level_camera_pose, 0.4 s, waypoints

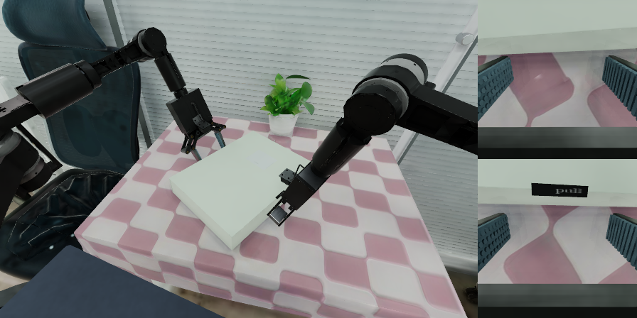R 121 451 355, -10 94 34, 71 -17 68, 84. L -77 453 551, 37 92 -16, -70 16 -69, 82. Base. Head 22 40. Camera 476, 0 64 77, 100 -1 0
R530613339490594534571483568084 L481613388537592484430516431082 B500500500 E500500

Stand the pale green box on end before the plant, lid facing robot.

R528613341490594533571483568084 L482613386537592484429516431084 E499500
